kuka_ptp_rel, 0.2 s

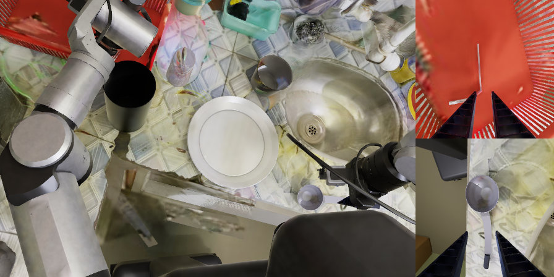R joints 1 -108 -1 -130 77 -80 49, 194 -363 91, -19 4 -98, 96 -18 -20, 46. L joints -81 38 -58 -48 62 65 2, 633 195 59, 48 6 -87, 74 -57 37, 26. Camera 153 196 842, 24 -27 -93, -8 -96 26

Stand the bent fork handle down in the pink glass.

R: GRIP(45.5)
L: PTP_REL {A1 0.31, A2 -1.57, A3 -0.27, A4 2.52, A5 -0.39, A6 -1.43, A7 0.23}
L: GRIP(20.6)
